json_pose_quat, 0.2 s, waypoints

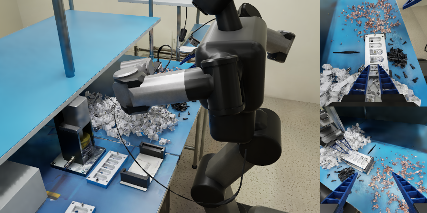R 242 -410 134, 74 33 -59, 40 -92 -2, 102. L 328 -205 76, -5 -65 -76, -100 8 0, 23. Camera -49 917 755, 26 -81 -54, -95 -30 0
{"right": {"position": [0.242, -0.410, 0.134], "rotation": [0.101, -0.873, -0.178, -0.443], "gripper": 0.102}, "left": {"position": [0.328, -0.205, 0.076], "rotation": [0.253, 0.636, -0.691, 0.234], "gripper": 0.023}}

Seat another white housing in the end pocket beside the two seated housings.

{"left": {"position": [0.327, -0.205, 0.072], "rotation": [0.253, 0.636, -0.690, 0.235], "gripper": 0.016}}
